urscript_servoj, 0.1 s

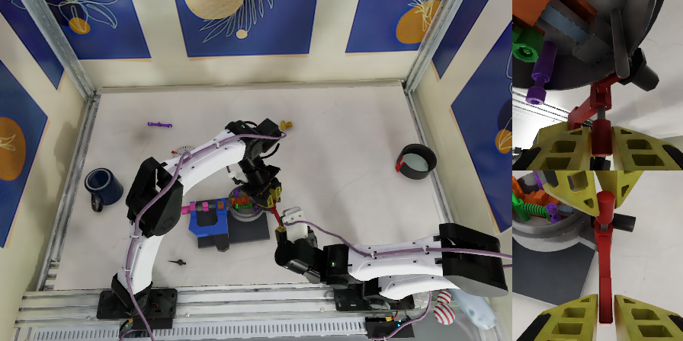R joints 78 66 20 -3 44 40, 169 -81 86, 77 32 -55, 36 -93 -3, 9. L joints -45 122 103 -69 31 -96, 237 -53 111, -34 -38 -86, 77 -64 -1, 12. Camera -175 -7 977, 51 0 -86, -3 -100 -1
servoj([1.3594, 1.1433, 0.3495, -0.0482, 0.7593, 0.7054]) # right
rq_move(230) # right
servoj([-0.7840, 2.1221, 1.8063, -1.2017, 0.5350, -1.6670]) # left
rq_move(221) # left

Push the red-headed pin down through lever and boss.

rq_move(199) # right
servoj([-0.7848, 2.1308, 1.7984, -1.1885, 0.5375, -1.6691]) # left
rq_move(255) # left
